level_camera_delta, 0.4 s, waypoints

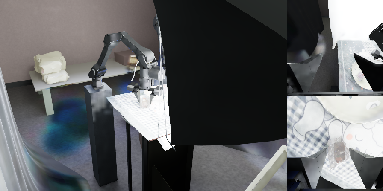R 5 540 1146, -2 100 2, 94 3 -34, 58. L 312 275 1359, 37 61 -70, -88 -2 -48, 86. Camera 570, 0 40 92, 100 0 0

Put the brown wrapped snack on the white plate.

R500499500500500500494 L500500500500500500500
